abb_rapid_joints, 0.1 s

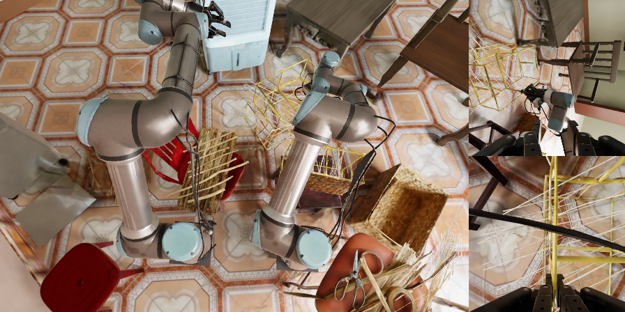R joints 71 -33 66 -122 -90 36, 777 -333 379, -2 1 -100, 82 58 -1, 7. L joints 91 -54 60 -108 -150 160, 769 124 818, 12 -86 -49, 18 -47 87, 37. Camera -22 58 1471, 38 0 -93, 6 -100 2
T_ROB_R: MoveAbsJ [71.1,-33.2,66.4,-121.8,-89.8,36.2], vmax, fine, tool0;
T_ROB_R: g_MoveTo 7.1;
T_ROB_L: MoveAbsJ [91.0,-53.8,59.9,-108.2,-149.7,159.6], vmax, fine, tool0;
T_ROB_L: g_MoveTo 36.7;

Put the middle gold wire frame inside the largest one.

T_ROB_R: MoveAbsJ [71.1,-32.0,66.3,-122.8,-89.8,36.1], vmax, fine, tool0;
T_ROB_R: g_MoveTo 0.0;
T_ROB_L: g_MoveTo 35.9;
